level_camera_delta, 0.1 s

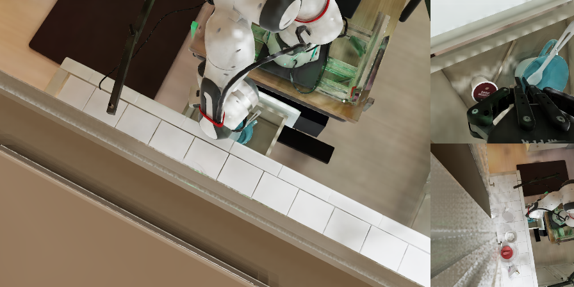R 38 1656 445, 15 97 -17, 66 -23 -71, 7. Camera 1516, 0 98 22, 100 0 0

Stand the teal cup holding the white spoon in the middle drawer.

R502500503500499500493
